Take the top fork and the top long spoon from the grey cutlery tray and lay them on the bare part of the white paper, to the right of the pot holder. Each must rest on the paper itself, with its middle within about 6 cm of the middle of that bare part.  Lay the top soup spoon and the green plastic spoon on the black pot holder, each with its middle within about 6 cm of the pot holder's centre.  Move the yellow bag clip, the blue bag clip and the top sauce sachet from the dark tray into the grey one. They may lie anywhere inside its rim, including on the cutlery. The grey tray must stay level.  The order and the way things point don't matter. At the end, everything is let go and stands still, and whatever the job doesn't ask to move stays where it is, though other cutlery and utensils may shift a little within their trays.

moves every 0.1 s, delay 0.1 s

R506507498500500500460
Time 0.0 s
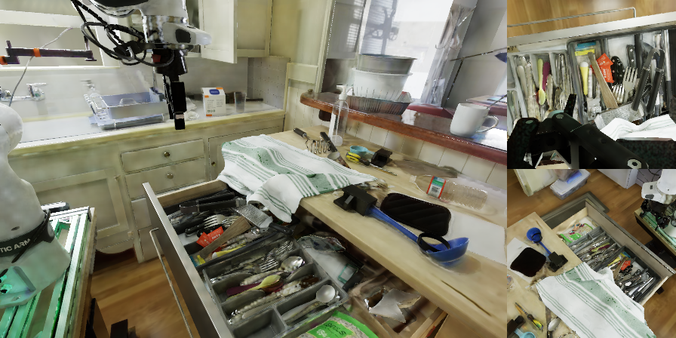C527 R455546393501600500459500591088e347465343

R511514495500500500460
R520525491500500500460
R527533487500500500460
R529534484499500500466
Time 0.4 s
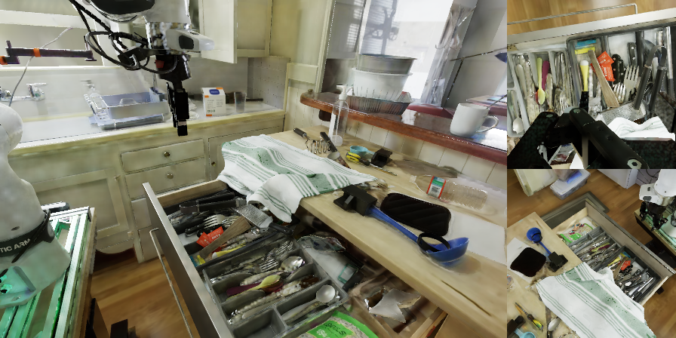C527 R457550392501600501459500591062e349465343

R531536482499500500475
R532536482499499500484
R533537482499499499494
R534538481
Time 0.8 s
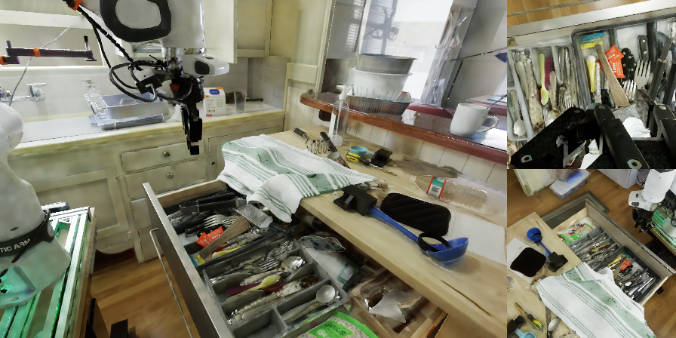C527 R465560389501600502461499592032e357462346

R534538481
R534538481
R534538481
R535538481
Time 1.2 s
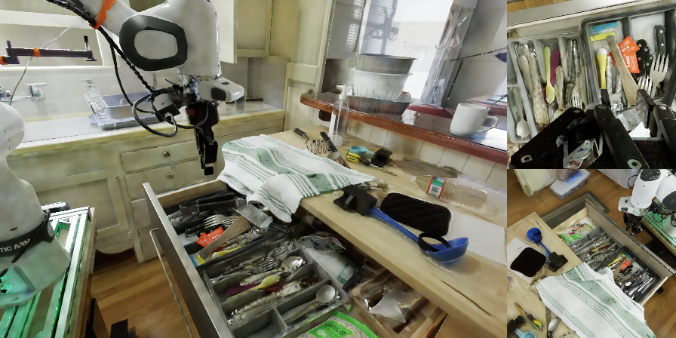C527 R474571385502600502461499592032e368461350

R536537482498499500500
R538536482
R539536483
R539537483499499500500
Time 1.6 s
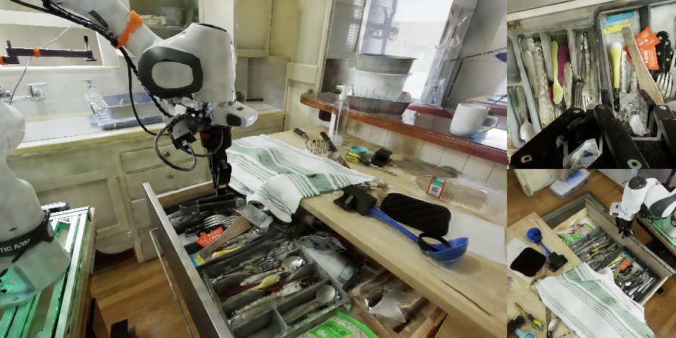C527 R482583380502600502462499592032e380461354

R539537483
R539538484
R539538486500500500500
R539538487
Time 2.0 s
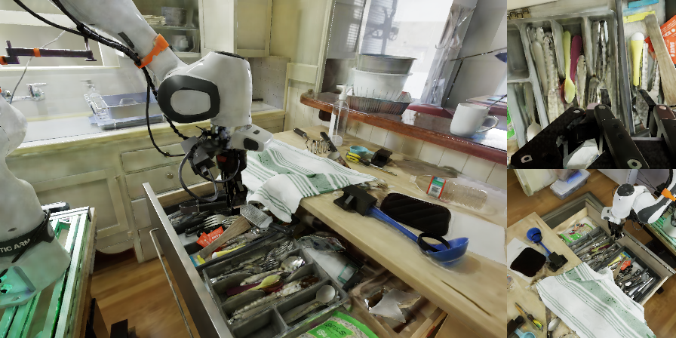C527 R491594375503600501461501592032e393463358

R539539487
R538538487
R539539486501500500500
R539539486
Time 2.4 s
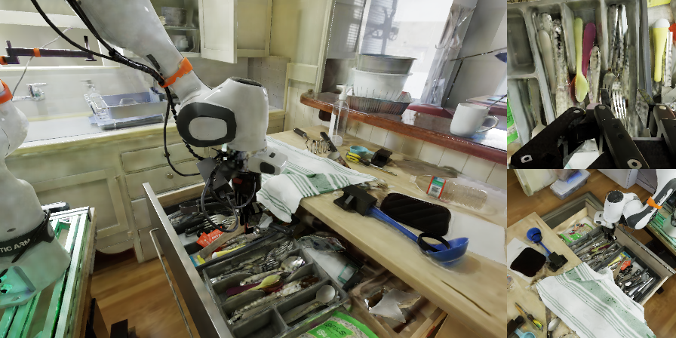C527 R499605372503600500462501593032e406468361

R539539486
R537542488502500499500
R534542490
R528538493
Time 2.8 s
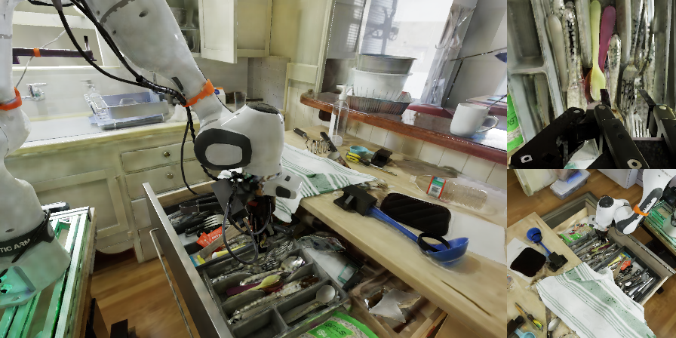C527 R508616367503600500463501593032e418474363

R522535496
R518529499
R515524500
R513520501
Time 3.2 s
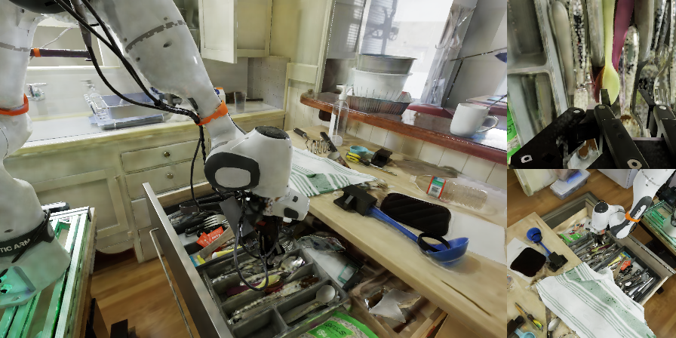C527 R512626365503600500463501593032e427481364

R511514501
R510512501
R509510501
R508510501
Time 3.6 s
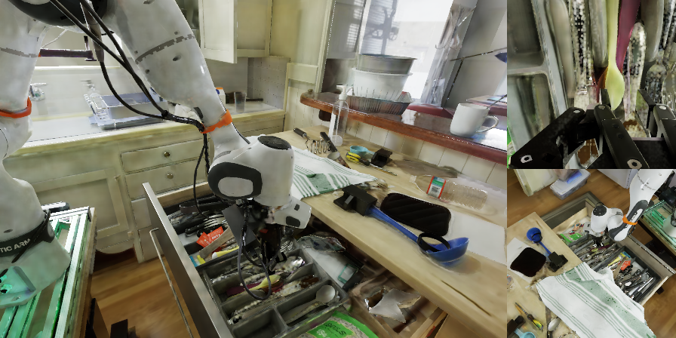C527 R513631365503600500463501593032e430484364

R508510501
R507511501
R507509501
R507506501
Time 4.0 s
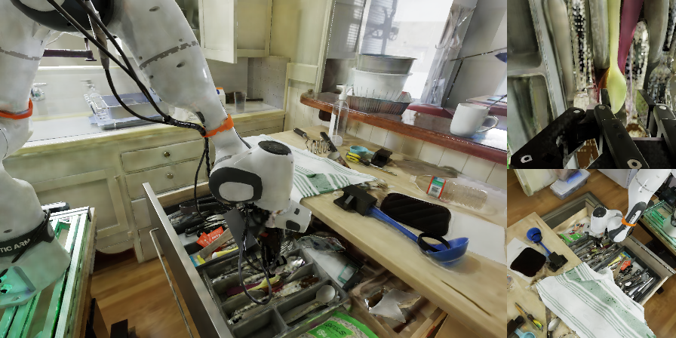C527 R514634365503600500463501593032e432486365

R507503501
R507501501
R507500501
R505500500
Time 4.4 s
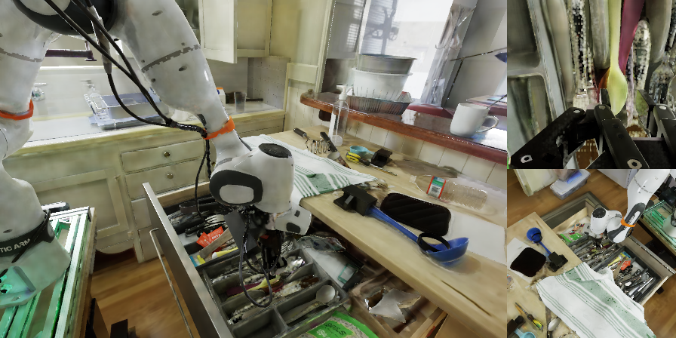C527 R514635365504600501463501593032e433487364

R503501500
hold
hold
hold
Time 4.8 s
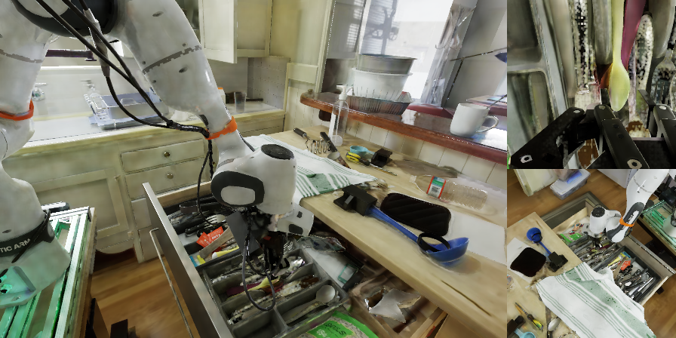C527 R515635365504600502462500593032e433487364

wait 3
R500505500
R499511500
R499516500
R499519500
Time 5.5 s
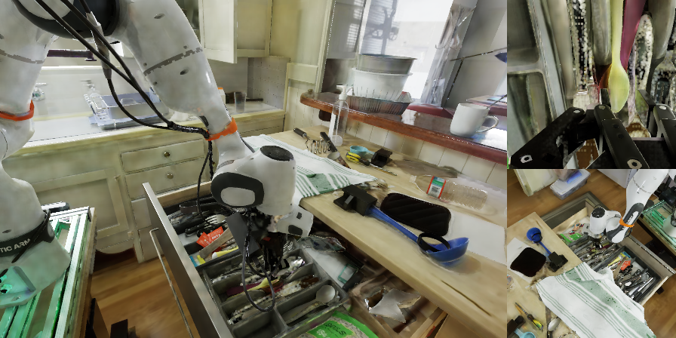C527 R515636365504600502462500593032e434488364

R500516500
R501512500
R502508500
R502506500
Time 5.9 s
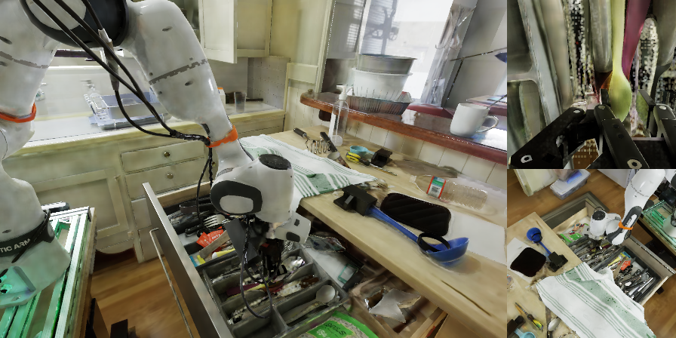C527 R514641365504600502463500593032e436491364

R501505500
R501505500
R501506500
R501506500
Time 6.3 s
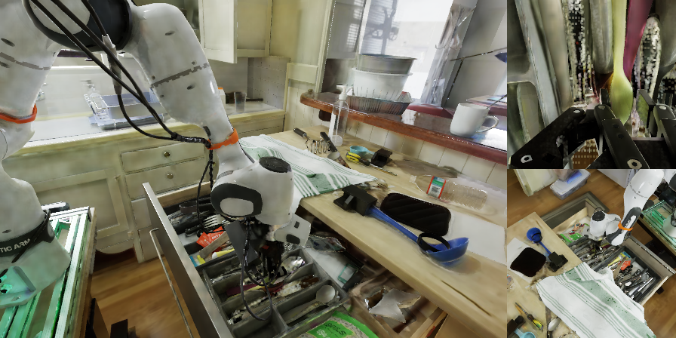C527 R515642365504600502463500593032e437492364

R501504500
R501503499
hold
hold
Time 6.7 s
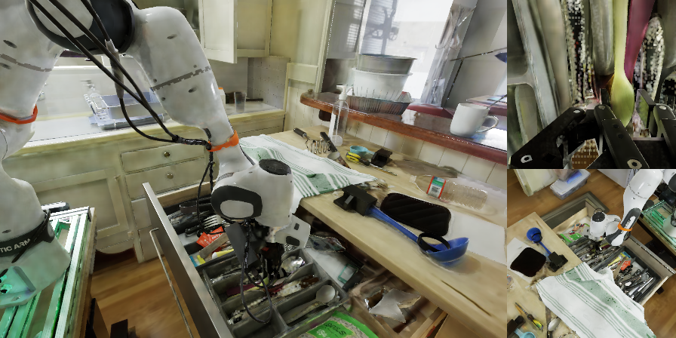C527 R515643365504600502463500593032e438493364

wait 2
R500500500500499500468
R500500500500499500468
R500500501500499500471
R499501501500500501477
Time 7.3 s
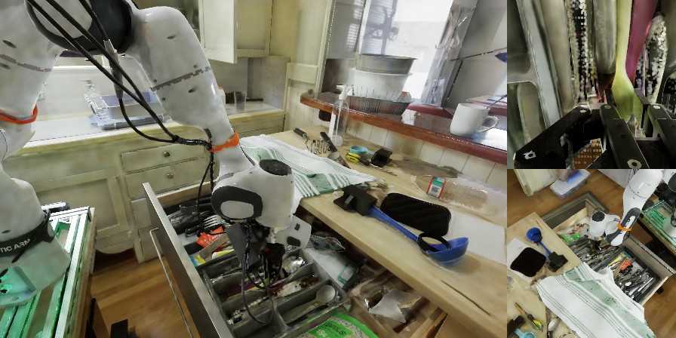C527 R515643365504600502462500593024e438493364

R499501501500500501477
R499501501500500501477
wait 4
R499496501
R499492501
R500484501
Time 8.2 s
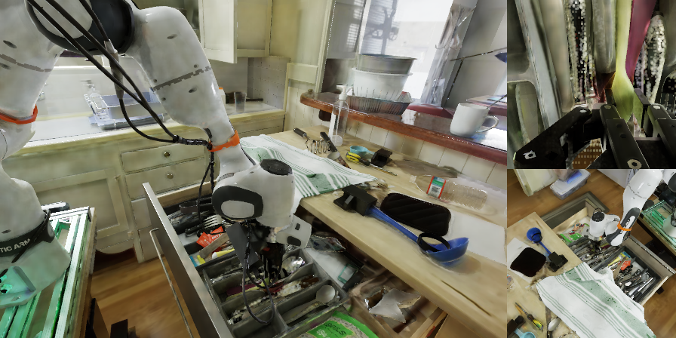C527 R515643365504600502462499592024e438493364

R501477501
R502466501
R501456501
R499461499
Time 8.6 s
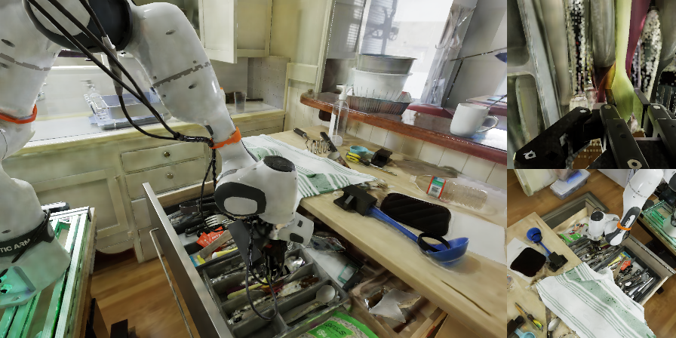C527 R516640366503600503462499592024e437491364

R497469498
R494480496
R492488494
R492491494
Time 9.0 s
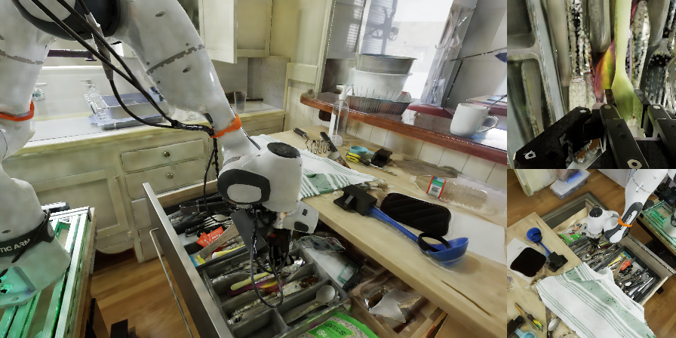C527 R518634368503600504461498592024e434488363

R492491494
R493490495
R495491497
R496493498
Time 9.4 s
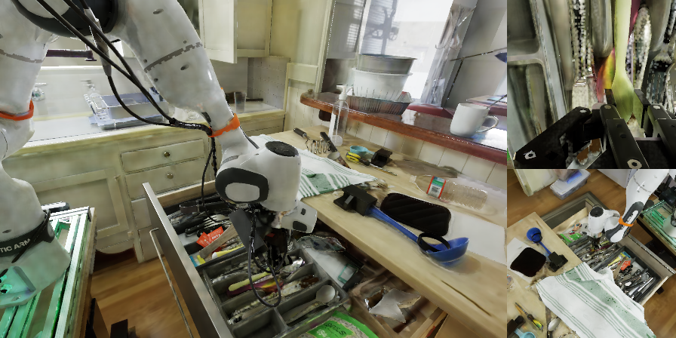C527 R517633366503600503462499592024e433487364

R498497499
hold
R501502500
R502502500
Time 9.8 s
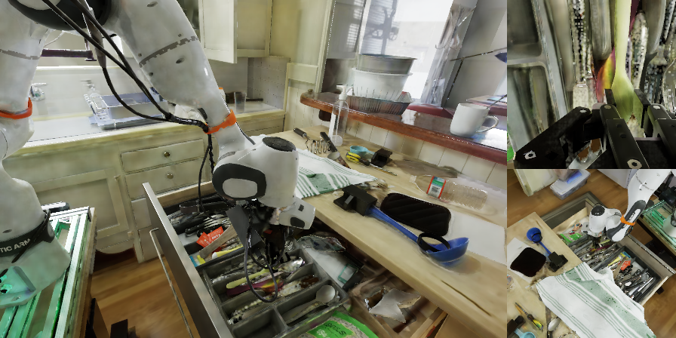C527 R515631366503600502462500592024e431485364

R502502500
R502502500
R502502500
R502502500
R502502500
R502502500
R502502500
R504492501499496498490
R505482502498493497490
R508462504497487494490
R510444506496481491490
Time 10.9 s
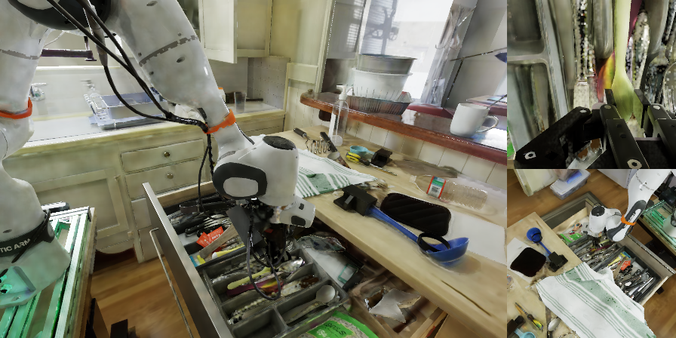C527 R516630366504600500459501591024e430484364

R509430507495477490490
R505423507495475490490
R503425507495475490490
R504429508495475491490
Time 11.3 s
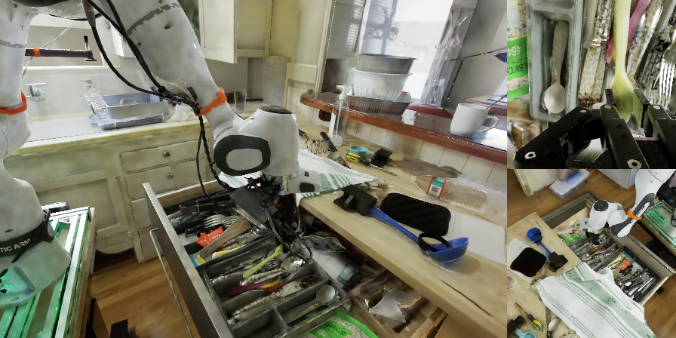C527 R523612368515599497442511581024e423478364

R506441508495475491490
R509451508495476492490
R512463508494475492490
R515471509494475491490
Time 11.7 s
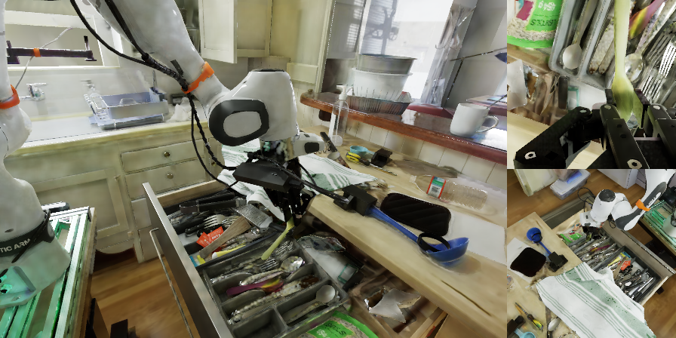C527 R527595370525597496427522564024e414471362

R520476511494474490490
R524478513495473489490
R528480514495473489490
R532481513495473489490
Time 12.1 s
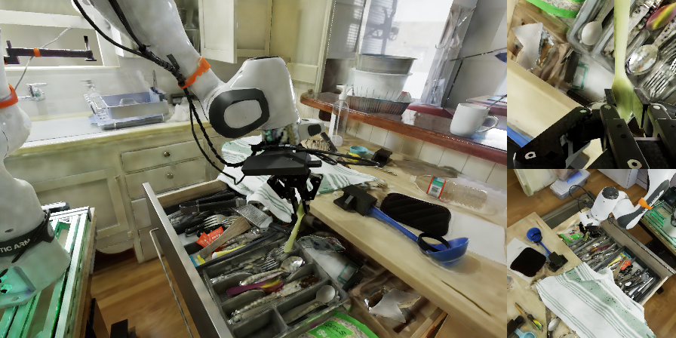C527 R533588373534594497416532544024e412470362

R536482512494474489490
R539485513494474488490
R541488514494474488490
R543491514494473488490
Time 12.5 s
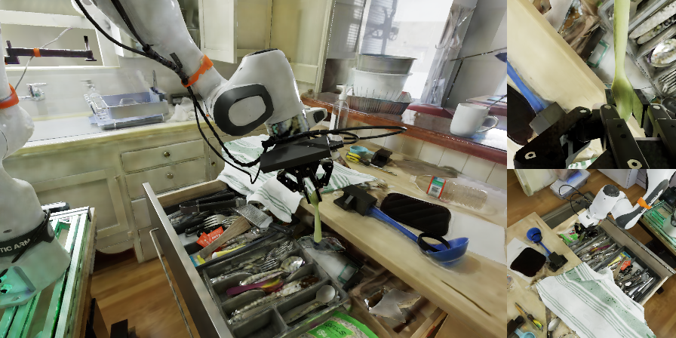C527 R541582376543590501411542520024e413471361

R544492514495474488490
R544493514495474488490
R547493516496476489490
R549494518497478490490
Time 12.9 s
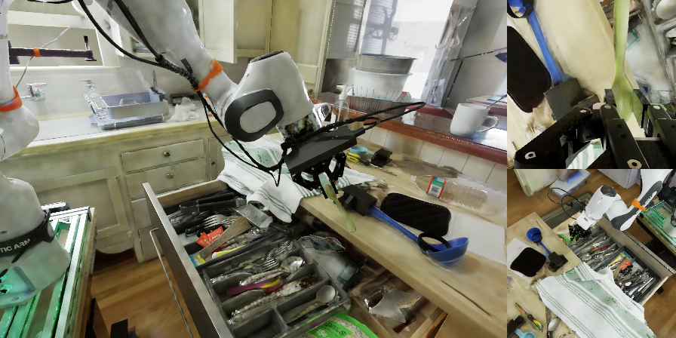C527 R551580379551586507414551494024e419474359

R553495520498480490490
R556496521498482491490
R559497522499483491490
R547498517500488493490
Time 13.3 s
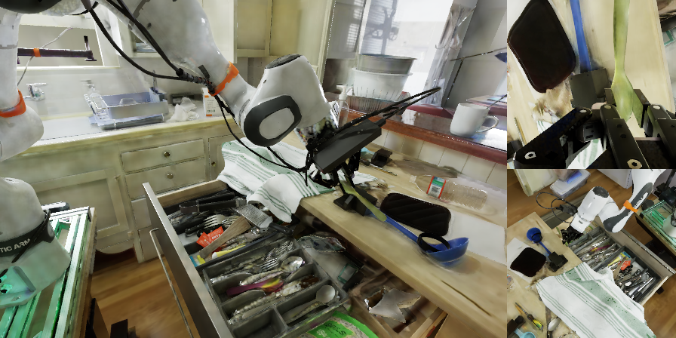C527 R563578384555583513421556475024e426480356

R547500518500488493490
R548501518499487493490
R552501521498485493490
R544501516499488494490
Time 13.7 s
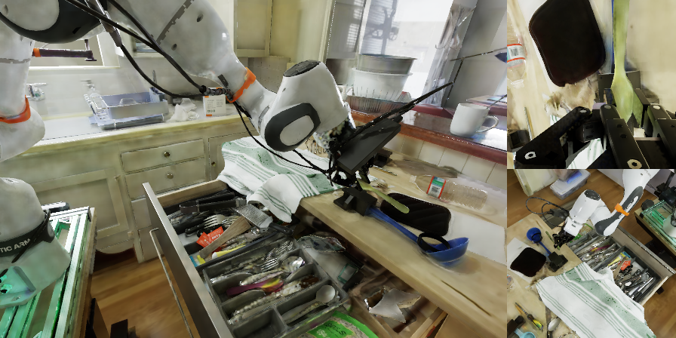C527 R575578389558580518428560465024e434487355

R547501516499487494490
R549501516498486494490
R554501519498485493490
R546500515499488494490
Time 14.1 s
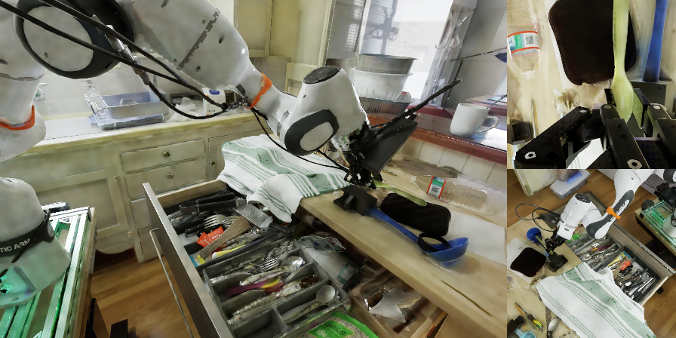C527 R585579393558578523436561454024e441497353

R548504516499487493490
R550506517499486492490
R546505516499487493490
R541510512500490494490
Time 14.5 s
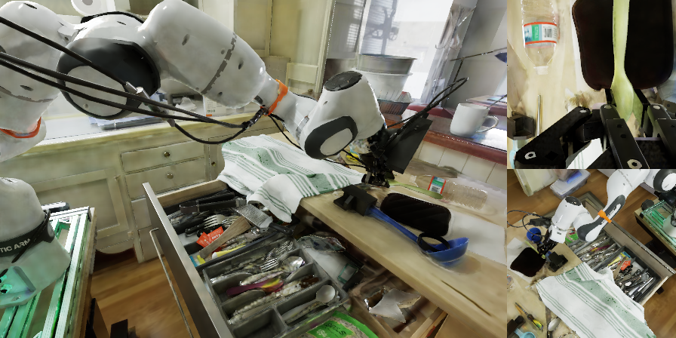C527 R596580398559576528445562445024e448509354

R536514510500493494490
R530517509501495495490
R525519510501497496490
R519513509501498497490
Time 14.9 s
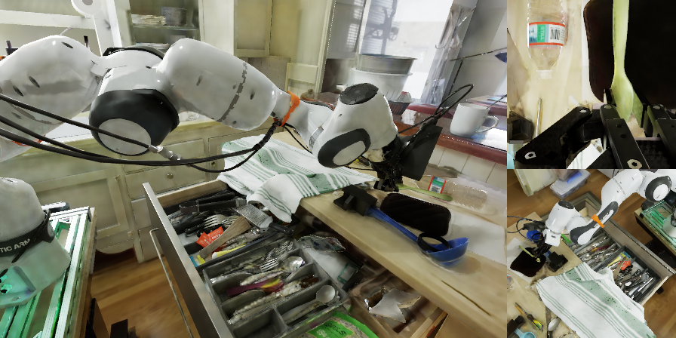C527 R604585399559575530450563441024e452522356

R516512508501498497490
R513510506501498497490
R511509505501498497490
R509507505501498497490
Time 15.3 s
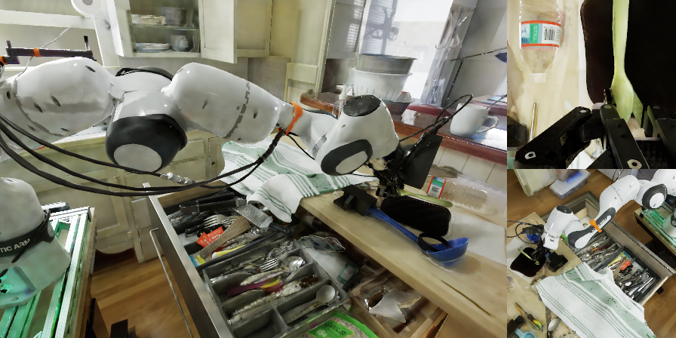C527 R606590400559575531450563441024e454531358

R508506505501498497490
R508505506501498497490
R507505506501498498490
R507506506501498498490
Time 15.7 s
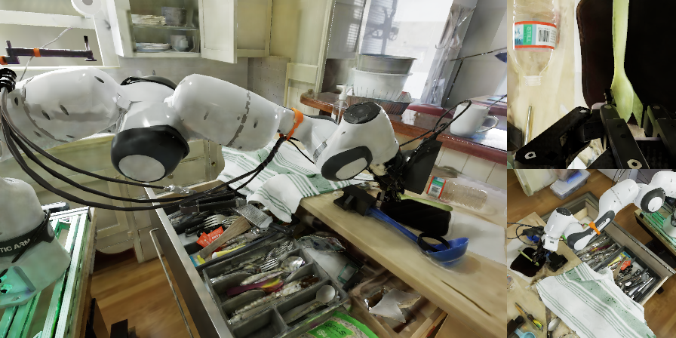C527 R607593400559575531451563441024e454535360

R506505506501499498490
R506502505502499497490
R505500505502499497490
R505497504501498497490
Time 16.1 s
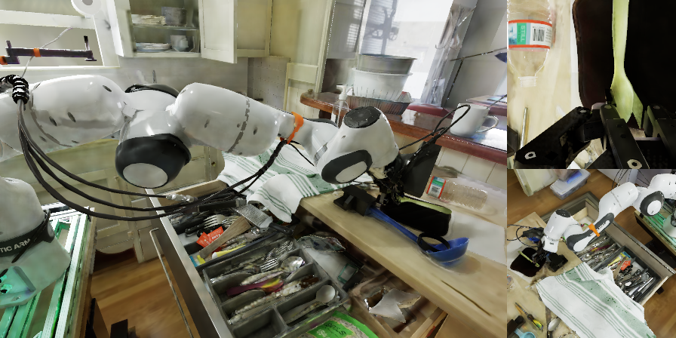C527 R608596401559575531450563441024e455539361

R505496505501498497490
R504496505501498497514
R503498505501499498513
R502499504501499499513
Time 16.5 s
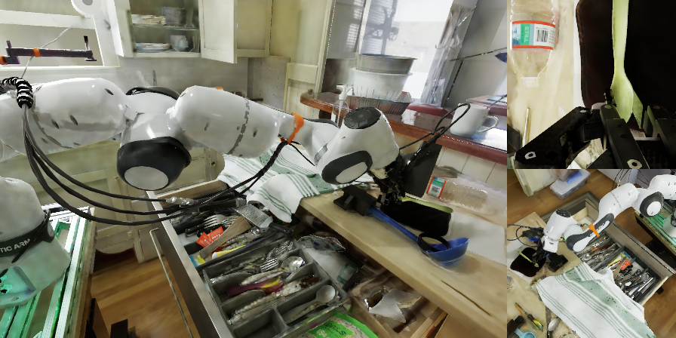C527 R609595401560574531452564440027e455540362

R501499502501500499506
hold
hold
hold
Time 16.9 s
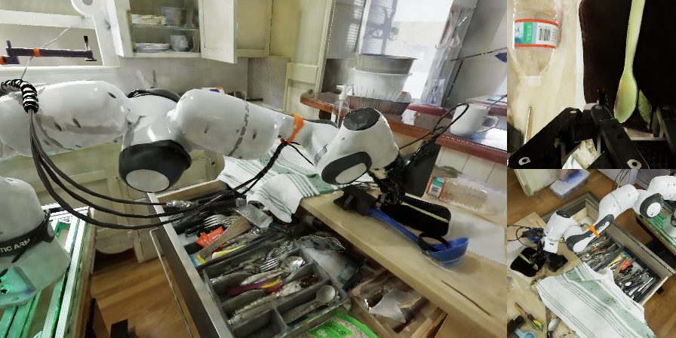C527 R609595402560573532453565440037e455541362

hold
hold
hold
hold
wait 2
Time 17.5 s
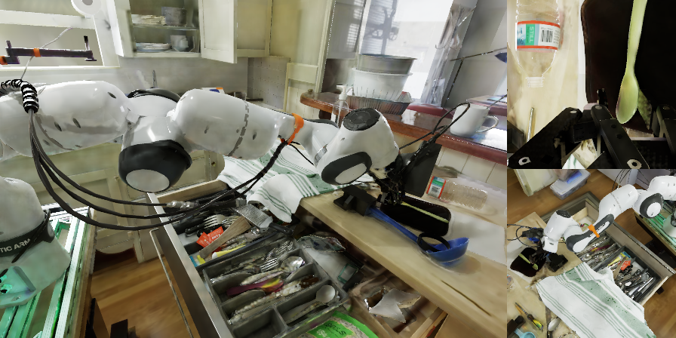C527 R609595402561573532453566441037e455541362

hold
hold
hold
hold
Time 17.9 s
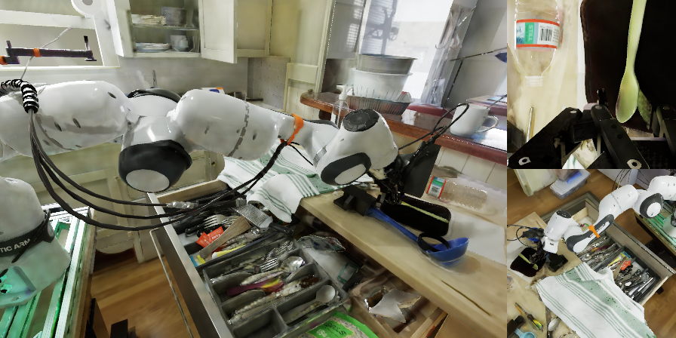C527 R609595402561573532453566441037e455541362

hold
hold
hold
hold
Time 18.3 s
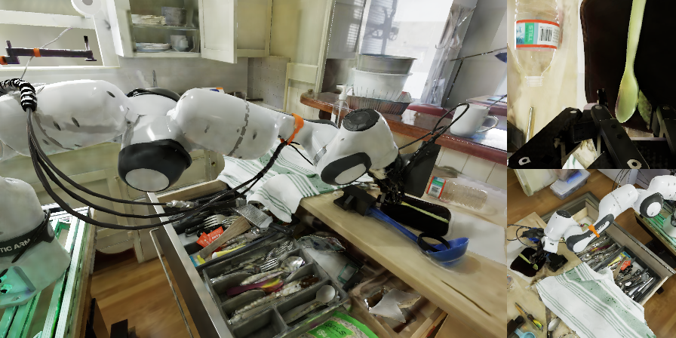C527 R609595402561573532453566441037e455541362

hold
hold
hold
hold
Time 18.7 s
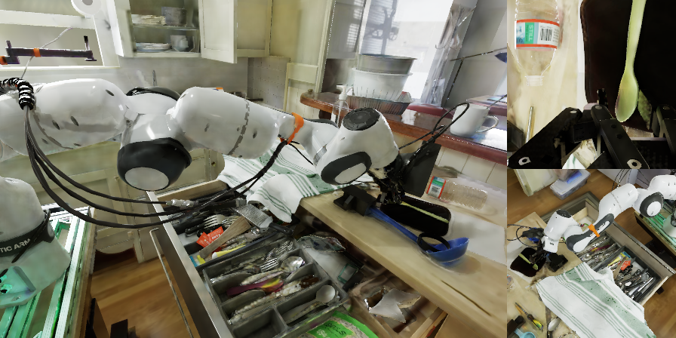C527 R609595402560573532453565441037e455539361

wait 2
R499492500
R497484500
R490473499
R482466497
R469466493501503503477
R457469491502506506477
